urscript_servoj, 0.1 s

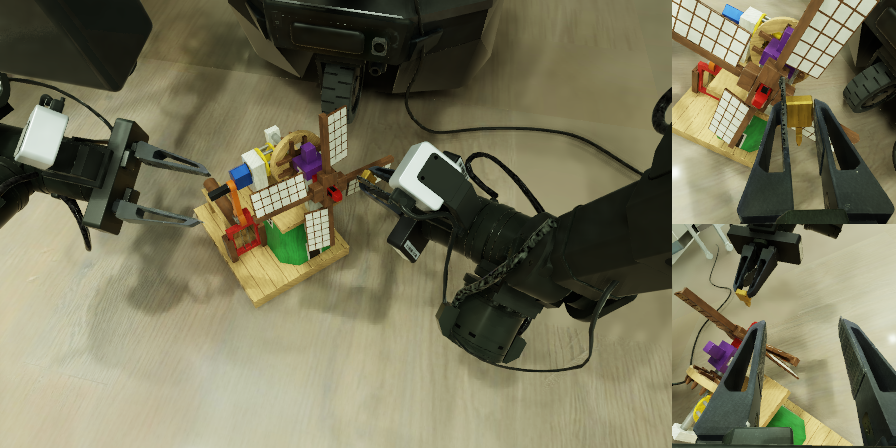R joints 28 89 -45 -38 57 -55, 272 -43 281, -4 100 -8, 92 0 -40, 44. L joints -17 92 -58 22 -52 105, 183 121 245, -46 -85 -26, -86 35 38, 15. Camera 516 163 642, -56 -14 -82, -25 97 0
servoj([0.4863, 1.5461, -0.7781, -0.6674, 1.0011, -0.9578]) # right
rq_move(143) # right
servoj([-0.2919, 1.5995, -1.0129, 0.3919, -0.9035, 1.8332]) # left
rq_move(217) # left

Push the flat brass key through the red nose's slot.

rq_move(140) # right
servoj([-0.3317, 1.6331, -1.1145, 0.5266, -0.8781, 2.0045]) # left
rq_move(255) # left
